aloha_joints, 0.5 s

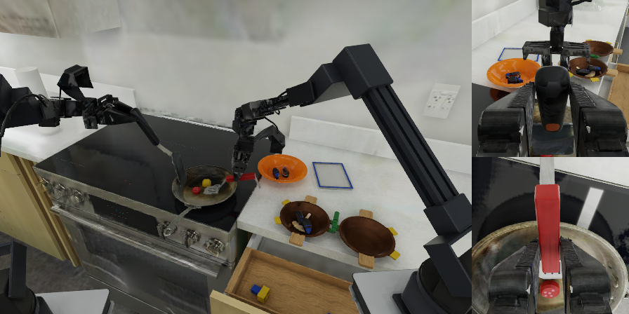R joints 26 50 -23 3 58 126, 488 -40 86, 1 7 -100, -98 22 0, 16. L joints 13 60 -43 -78 109 110, 529 235 277, -12 -99 -6, -99 12 2, 28. Camera -186 16 596, 84 -6 -54, -8 -100 0
[0.233, 1.041, -0.752, -1.361, 1.910, 1.925, 0.42, 0.460, 0.874, -0.394, 0.052, 1.012, 2.191, 0.24]

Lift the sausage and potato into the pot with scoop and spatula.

[0.224, 1.062, -0.759, -1.362, 1.909, 1.965, 0.00, 0.460, 0.874, -0.394, 0.052, 1.012, 2.191, 0.00]
